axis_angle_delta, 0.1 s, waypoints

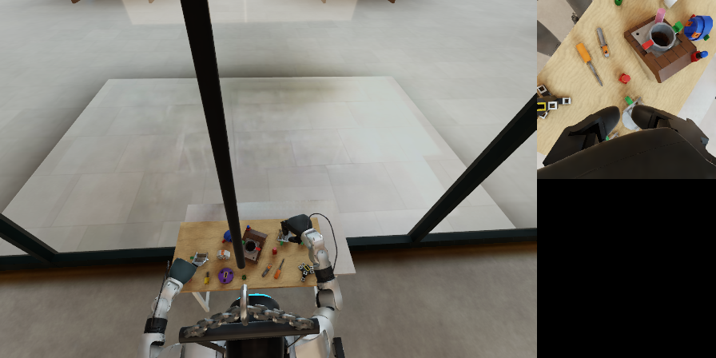R 369 -126 211, -1 39 -92, 80 55 23, 13, tips -25 69 123, -24 89 121, -58 39 53. L 273 275 92, 16 20 -97, 78 -63 0, 24, tips 13 64 125, 12 90 123, 46 35 50. Camera -75 -17 1056, 66 -4 -75, -5 -100 1

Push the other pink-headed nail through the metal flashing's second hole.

right position: 0.0 -0.1 0.0; rotation: 0.24 0.70 0.68 0.6; gripper: 1.9; thumb: 0.0 0.1 0.0; index: 0.0 -0.1 0.0
left position: 0.0 -0.2 -0.1; rotation: 0.17 -0.03 -0.98 1.2; gripper: 0.0; thumb: -0.1 0.7 -0.2; index: -0.1 -0.5 -0.2
